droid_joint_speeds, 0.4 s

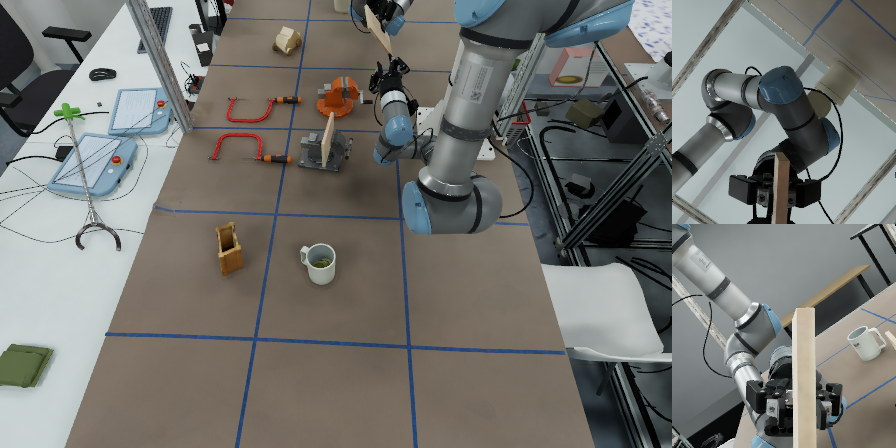R joints 32 -80 100 20 122 53, 280 -150 315, -12 97 -19, 83 -1 -56, 10. L joints -14 -120 -82 -209 -92 133, 267 -20 282, 11 -99 9, 78 3 -63, 41. Camera 378 1110 998, 3 -57 -82, -100 -4 0

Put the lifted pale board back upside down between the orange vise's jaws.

[0.00, -0.01, 0.01, -0.02, -0.01, -0.02, 0.99, 0.00, -0.01, 0.01, -0.01, 0.00, 0.01, 0.54]
